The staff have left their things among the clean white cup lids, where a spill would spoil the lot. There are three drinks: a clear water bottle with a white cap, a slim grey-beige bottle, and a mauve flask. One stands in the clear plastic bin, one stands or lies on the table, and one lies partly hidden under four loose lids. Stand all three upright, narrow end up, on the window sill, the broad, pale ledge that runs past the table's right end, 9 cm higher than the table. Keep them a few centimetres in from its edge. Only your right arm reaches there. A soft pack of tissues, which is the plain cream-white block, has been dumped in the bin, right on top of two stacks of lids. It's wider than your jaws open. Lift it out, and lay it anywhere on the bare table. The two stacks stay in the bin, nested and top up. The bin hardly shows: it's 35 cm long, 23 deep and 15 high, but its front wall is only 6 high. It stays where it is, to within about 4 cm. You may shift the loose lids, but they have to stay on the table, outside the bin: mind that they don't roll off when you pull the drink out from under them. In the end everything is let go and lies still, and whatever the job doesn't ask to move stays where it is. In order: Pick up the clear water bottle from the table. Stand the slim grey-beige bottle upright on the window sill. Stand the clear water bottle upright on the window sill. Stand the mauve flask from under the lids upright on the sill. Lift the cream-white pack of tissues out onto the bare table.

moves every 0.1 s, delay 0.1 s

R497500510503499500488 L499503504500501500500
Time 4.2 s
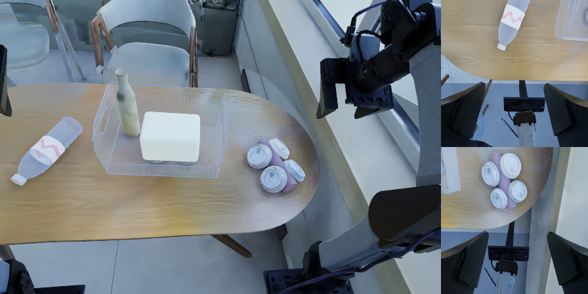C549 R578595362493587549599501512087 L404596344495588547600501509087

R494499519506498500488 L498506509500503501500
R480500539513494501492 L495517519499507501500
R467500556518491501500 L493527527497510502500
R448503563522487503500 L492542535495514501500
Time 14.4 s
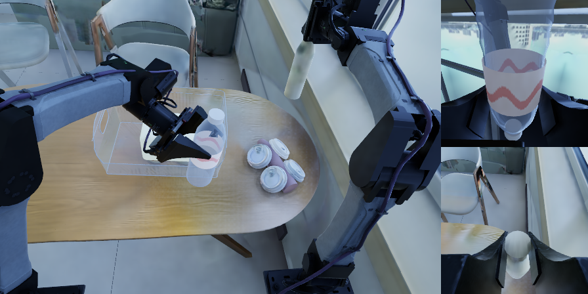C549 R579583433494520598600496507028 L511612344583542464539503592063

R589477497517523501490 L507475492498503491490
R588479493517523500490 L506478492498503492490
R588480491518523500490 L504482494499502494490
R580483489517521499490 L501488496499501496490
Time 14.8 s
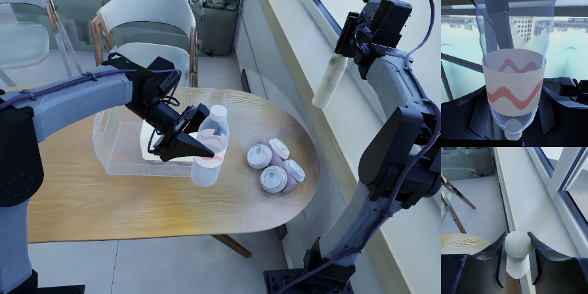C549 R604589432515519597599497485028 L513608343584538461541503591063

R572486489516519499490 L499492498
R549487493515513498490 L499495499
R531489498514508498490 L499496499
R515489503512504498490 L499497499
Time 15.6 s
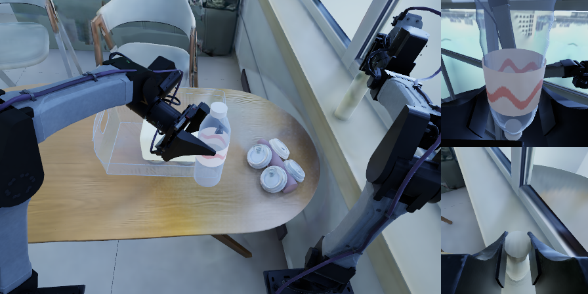C549 R626596428534512593594498466028 L514606342585535460541503591063

R506494502506501499490 L499497499
R506496502505501500490 L499498500
R506497502505501500490
R506497501504501500490
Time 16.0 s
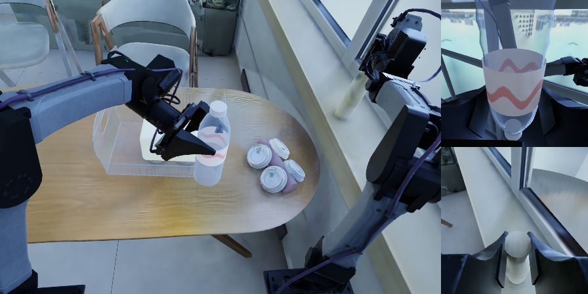C549 R626596428534509593594498466028 L514605342585535460541502591063

R506497501504501500490
R506498501503501501490
R506497501503501501490
R506498501503501501490
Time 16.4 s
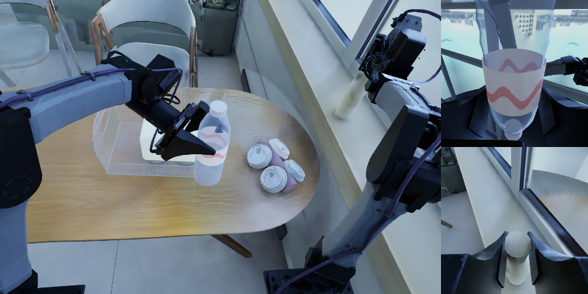C549 R626596428534509594594498466028 L514605342585535461541502591063

R505498501503501501490
R504497502
R503497502
R502497502
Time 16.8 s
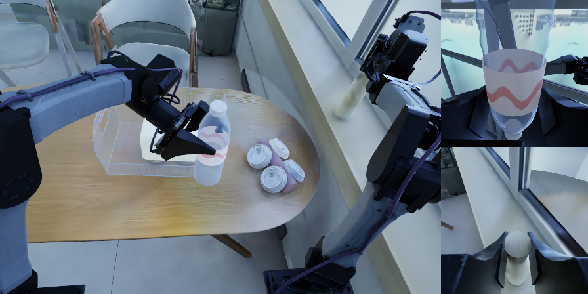C549 R627596428535508593594500465028 L514605342585535461541502591063

R501498502
R501498503
R500498503
R500499502
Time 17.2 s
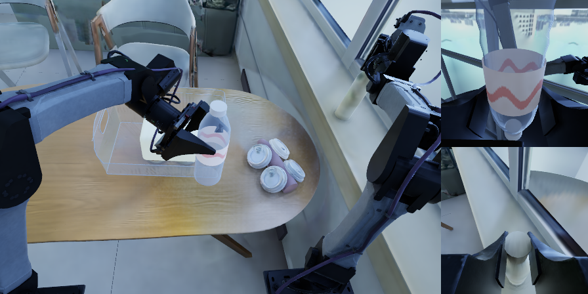C549 R627595428535507593593500464028 L514605342585535461541502591063

R500499502
hold
hold
R499498501
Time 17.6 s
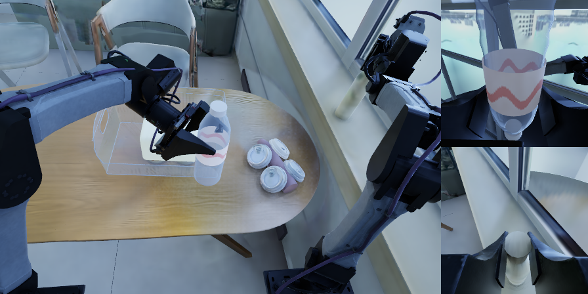C549 R628596428535507593593500464028 L514605342585535461541502591063

R499498501
R499498501
R500498500
R500498500
R499498500
R500498500500500499540
R500498500500500499540
R500499500500500500540
R499504499498500500523
R499505499497500501519
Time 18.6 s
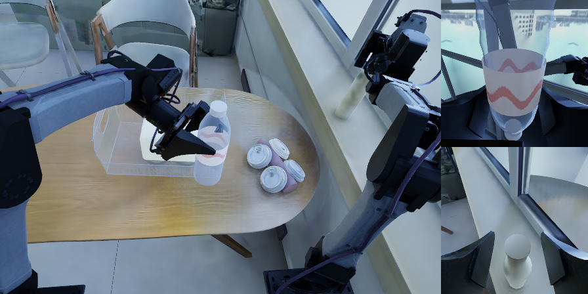C549 R628594428535504593593500464078 L514605342585535461541502591063

R499505499497500501510
R499505499
R499506499
R499506499
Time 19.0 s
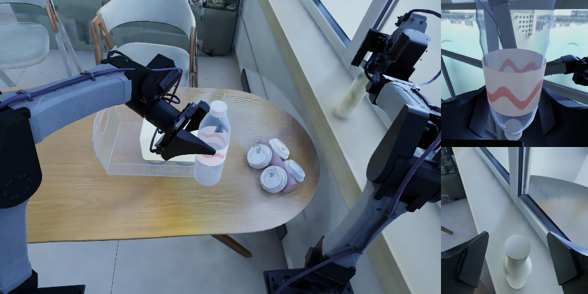C549 R628594428535504593593500464086 L514605342585535461541502591063

R499505497
R498502496
R493499483
R487495470
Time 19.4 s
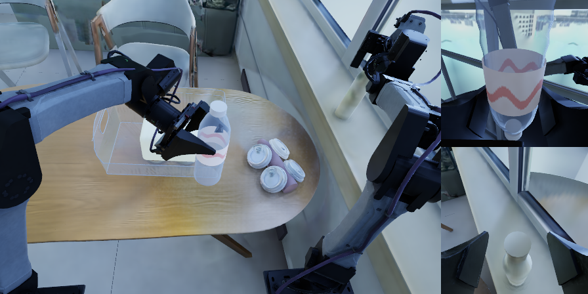C549 R628595428535506593593500464086 L514605342585535461541502591063

R476492448499501500500
R468484434499502500500
R454481434
R442484441
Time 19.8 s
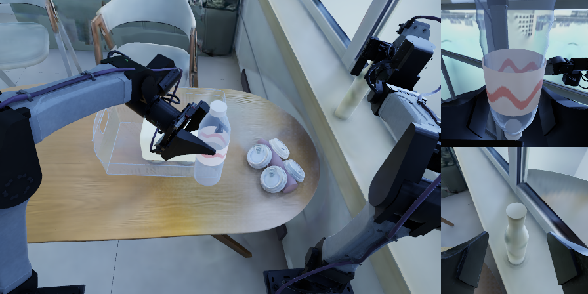C549 R622592413537508593593500463086 L514605342585535461541502591063

R431496452498499499500
R431508457496498500500
R433513459495497500500
R435513459495497500500
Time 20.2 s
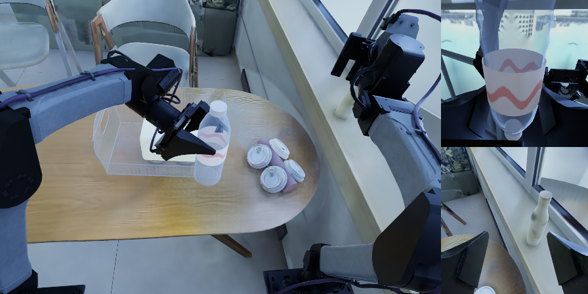C549 R593584397529503596596500471086 L514605342585535461541502591063

R437511457495495500500
R438511455495494499500
R442513452495492499500
R443515451495491499500
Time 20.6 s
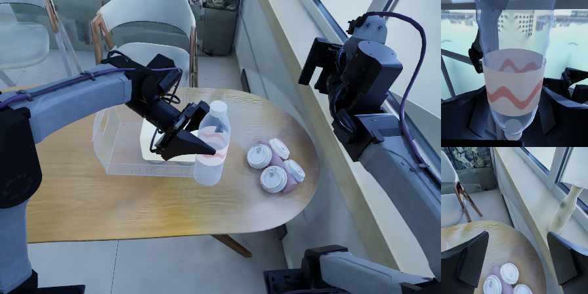C549 R571581385517502599599499483086 L514605342585535461541502591063

R448517450495489499500
R450517449495487498500
R454518448495485498500
R456518448495484497500
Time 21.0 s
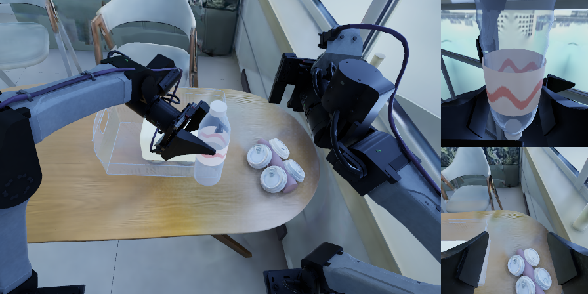C549 R549579368496501600600500504086 L514605342585535461541502591063

R459518448495481497500
R459519448496479497500
R456517447497475498500
R452515447497472498500
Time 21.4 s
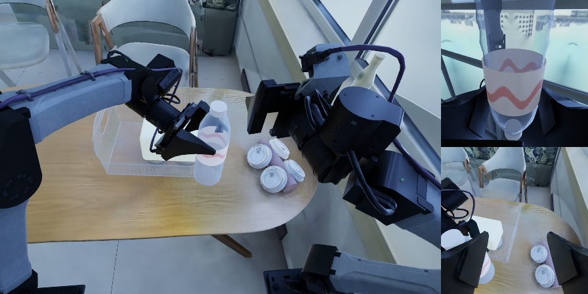C549 R532578349468501595595501532086 L514605342585535461541502591063

R454514460498475498500
R455513473498479498500
R460513498498486498500
R461511513499490499500
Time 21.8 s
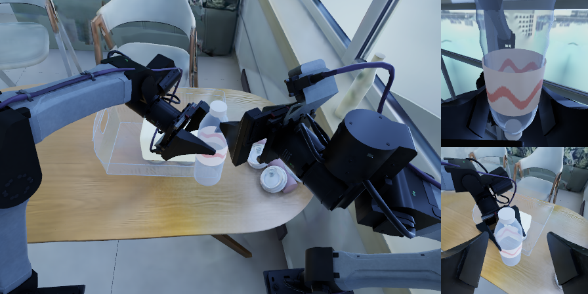C549 R519579336445502583583501555086 L514605342585535461541502591063

R467507523499494501500
R473501525500496503500
R480496519501496504500
R485492514501497505500
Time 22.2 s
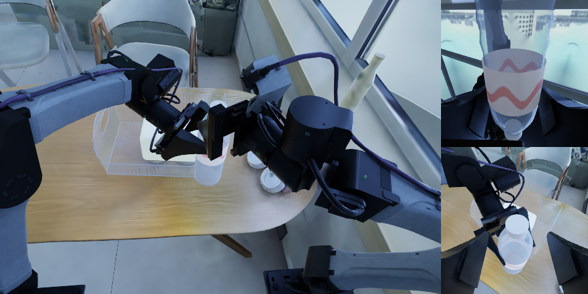C549 R510586344444509582582497557086 L514605342585535461541502591063

R491488506502497506500
R493486502502497506500
R495489500502498505500
R496491500502498504500
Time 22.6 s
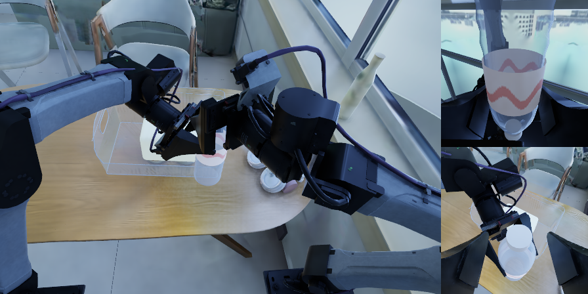C549 R508585346443509582582497557086 L514605342585535461541502591063

R497492500502499504500
R497493500502499504500
R497494500501499503500
R498497500
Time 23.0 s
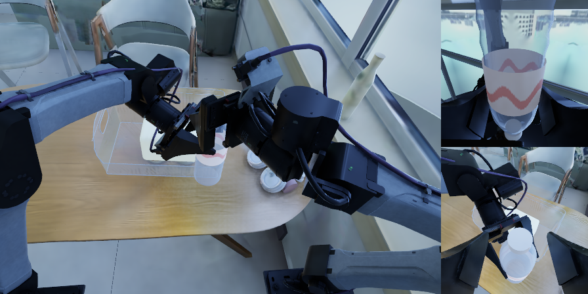C549 R507584346442507581582499558086 L514605342585535461541502591063

hold
hold
hold
hold
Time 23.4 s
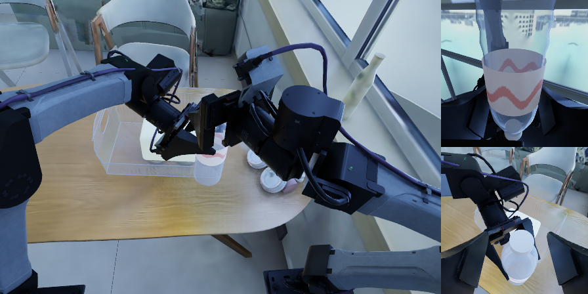C549 R507583346442506581581500558086 L514605342585535461541502591063

hold
R501501501500500500460
R501501501500500500460
R502501501500500500460
R502501501500499500460
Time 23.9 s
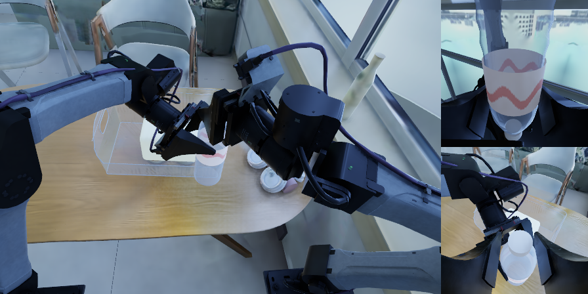C549 R507583347442506581581500558045 L514605342585535461541502591063

R503501501500500500460
R502501499500499500469
R502501499500499500470
R502501499500499500470
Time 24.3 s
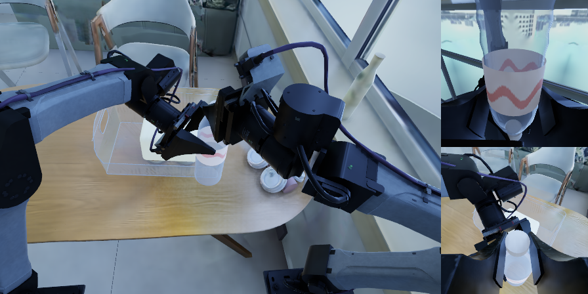C549 R507583347442506581581500558032 L514605342585535461541501591063

R502501499
R502501499
R502501499
R502501499
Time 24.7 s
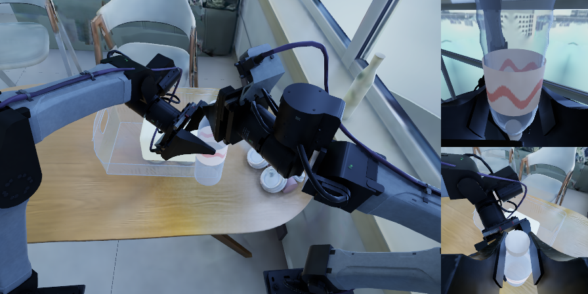C549 R507583347442506581581500558031 L513605342585535461541502591063

R502501499
R502501499
R502501499
R501501499
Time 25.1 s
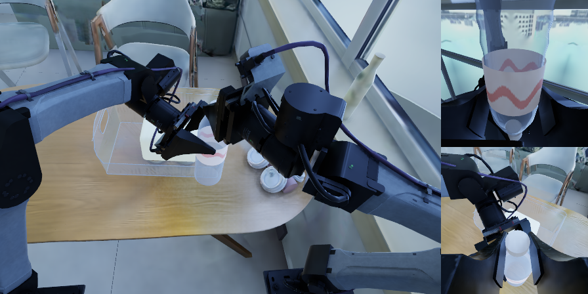C549 R507583347441506581581500559031 L514605342585535461541502591063

hold
hold
hold
L500501500500500500525
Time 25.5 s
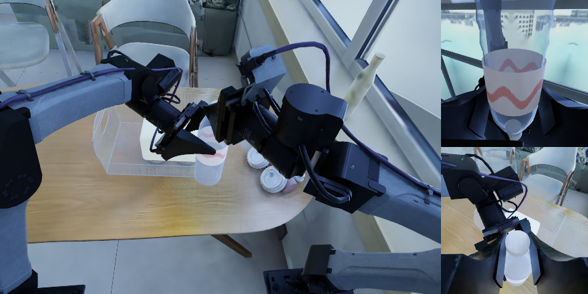C549 R508583347441505581581500559031 L514605342585535461541502591063

L500501500500500500525
L500501500500500500522
hold
hold
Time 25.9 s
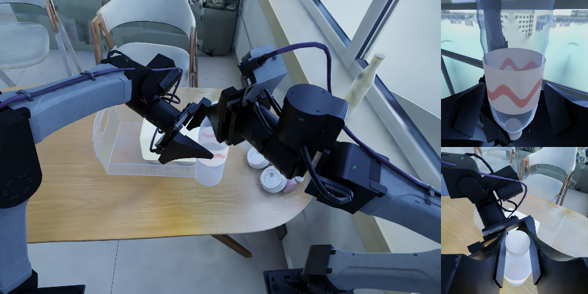C549 R508583347441506581581500559031 L514605342585535461541502591087

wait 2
L498500500
L496499500
R501501499 L486495498498502501500
R502501498500501499490 L477490496496503502500
R511503489499502499490 L470485505497502502500
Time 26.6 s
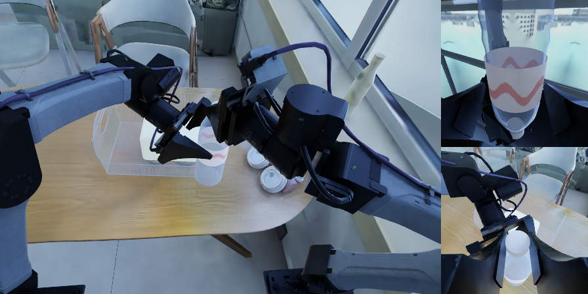C549 R508583347441506581581500559031 L512604342585535460543499591087

R521503480499504498490 L468487513497500502500
R532501483499506498490 L469497513503501504500
R539499493500510499490 L472505509508502505500
R548499516500518499490 L472517507518505508500
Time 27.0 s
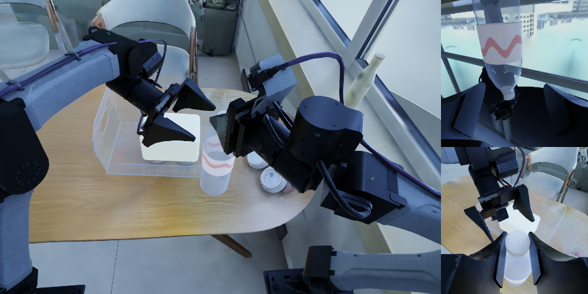C549 R514582341441505581581499559031 L503597348586536464542491590087

R553502533499523498490 L470526509526506511500
R560501549498528497490 L469535513533508514500
R563497554498529497490 L468540516536508516500
R562491554498527499490 L468540518538510518500
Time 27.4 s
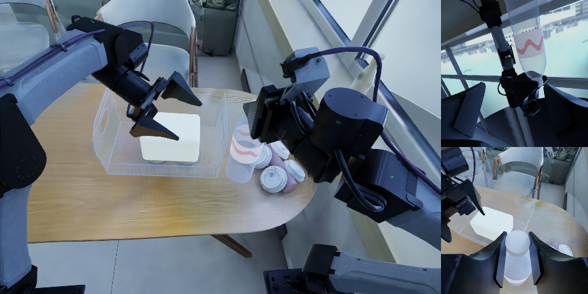C549 R533583355469507595595498531031 L495603352581552473548469582087

R560484552500524500490 L468539521541511518500
R559481550501521501490 L467537525543512519500
R560479547502519502490 L466534527544512519500
R562476544504516502490 L465531529544512521500
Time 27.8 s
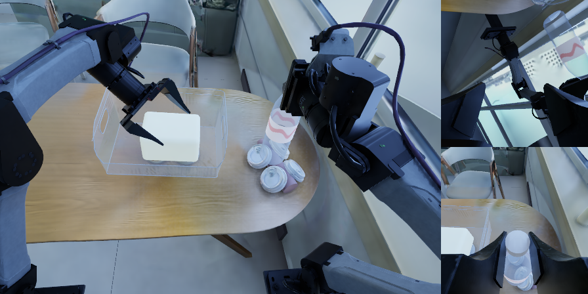C549 R553584371497512599600496503031 L488613357571568485560452564087

R564469542507515503490 L463527530544512522500
R566468539509513502490 L462522534544513523500
R566468538510512501490 L461520537544513524500
R569470534510510500490 L459517540543513526500
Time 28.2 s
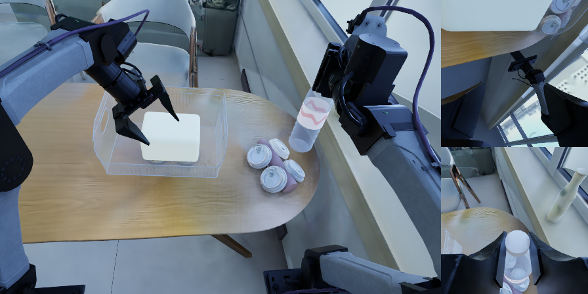C549 R577584385521515597598497479031 L480622363558582504576445536087

R570469532511509499490 L458514542542513527500
R572470528512508498490 L457507541539512528500
R573471525513507497490 L457503539537510528500
R573476521513505496490 L461498532530507524500
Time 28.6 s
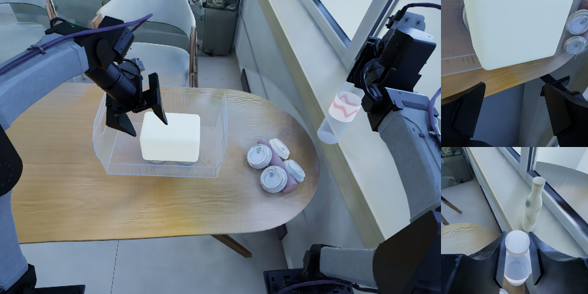C549 R604584394537515592593499463031 L471628372541588525590456506087

R573480518513505495490 L465495526525505521500
R557488514511503494490 L472491522519502515500
R541494511510502494490 L477491517515500512500
R519494509509499494490 L482491513511498508500
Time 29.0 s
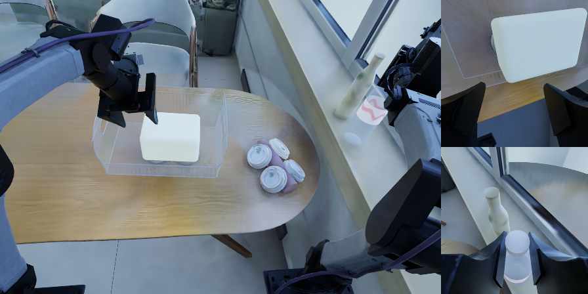C549 R627589398547513588588501453031 L465629376531588537595470492087

R508498507508498495490 L485491510509497506500
R503503506505497496490 L486491508508497505500
R503504505504498497490 L487491507507497505500
R503502504504499497490 L488491507507497504500
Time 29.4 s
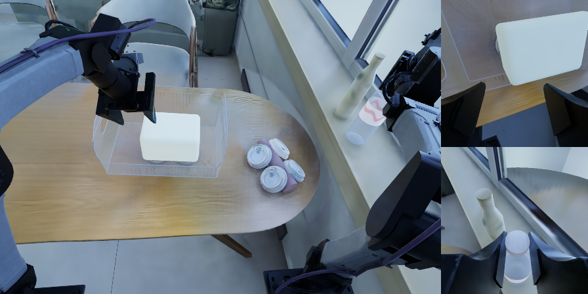C549 R630592399546509588589501454031 L463629378529587539596473490087

R504500503504499497490 L490491507506497503500
R504501503503499497490 L493494505504498502500
R503502503502499498490 L496499503502499502500
R503503502 L499502501
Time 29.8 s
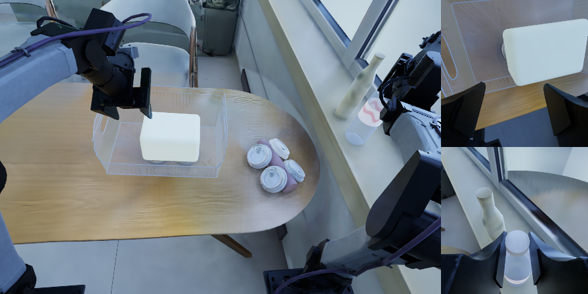C549 R630593399546507589589501454031 L461626379526586545597476490087

R503505502 L500502500
R503505502 L501502499
R503505502 L502501499
R503505502 L502501499
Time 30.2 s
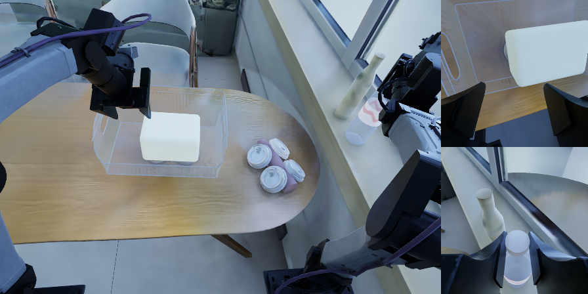C549 R630593399546505589589501454031 L460626379524586545597477491087

R503505502 L502501499
R503505502 L502501499
R503505502
R502505501
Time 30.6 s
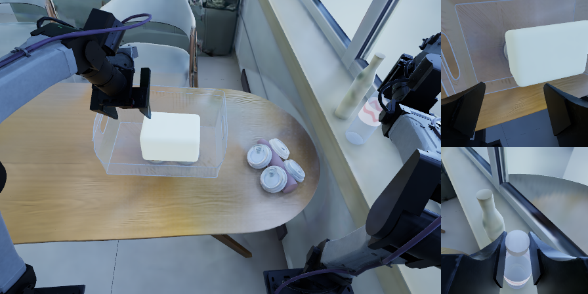C549 R630593400545504589589501455031 L460626379524586545597477491087

R501505500
R501505499
R501505499
R501505499
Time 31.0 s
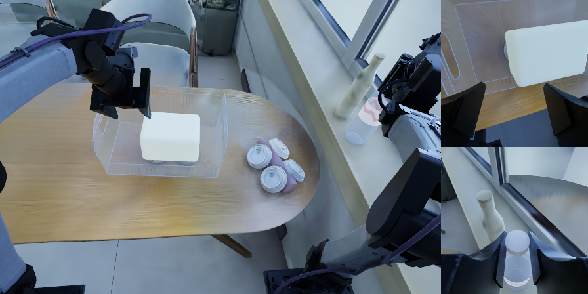C549 R630593400545503589589501455031 L460626379524586545597477491087

R501505499
R501505499
R501505499
R501505499
R501505499
R501504499498501500540
R500504499498501500540
R500504500498500501536
R499497500
R499492500
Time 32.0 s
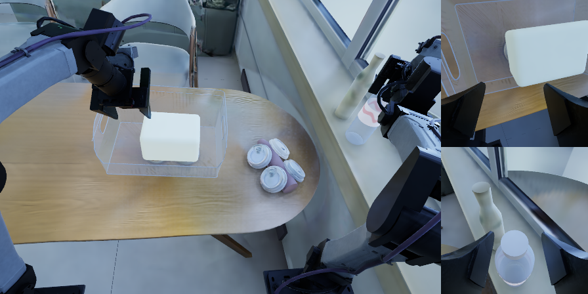C549 R631596400545508589589499455071 L460626379524586545597477491087

R498490500503500500500
R498489500504500500500
R499490500503500500500
R498490499503500499500
R497489497503500500500
R490491484501500500500
R483492471500500501500
R474494457498500502500
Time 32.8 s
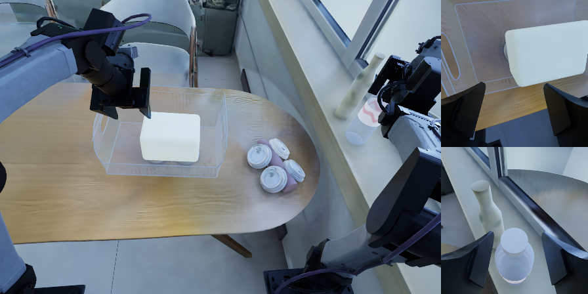C549 R630595398545507589589499455071 L460626379524586545597477491087

R469500451495500504500
R466518461487498508500
R465537473479497511500
R459556494466493515500
